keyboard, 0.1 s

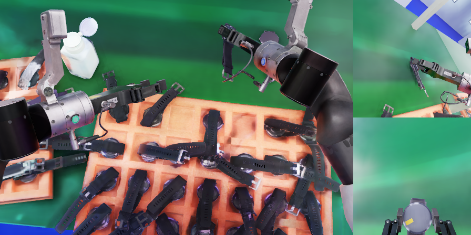R 125 668 446, -33 61 72, 84 53 -6, 44. L -46 616 299, 74 44 50, 64 -69 -34, 45. Camera 769, 0 93 36, 100 0 0

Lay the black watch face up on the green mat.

R> d4 f6 w5 q1 l4 x44 L> a3 f3 s4 i2 e1 j3
